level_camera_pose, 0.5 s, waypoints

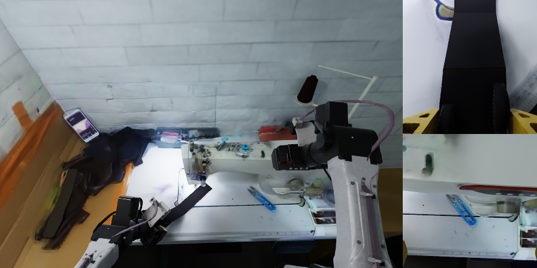R 269 511 371, -3 88 48, 100 0 6, 94. L -166 772 281, 38 83 42, 72 2 -69, 46. Camera 821, -1 73 68, 100 1 0
R567628343497588548600500506094 L459693320538583542572502431046

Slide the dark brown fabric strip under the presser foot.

L486698312502586551600501495043
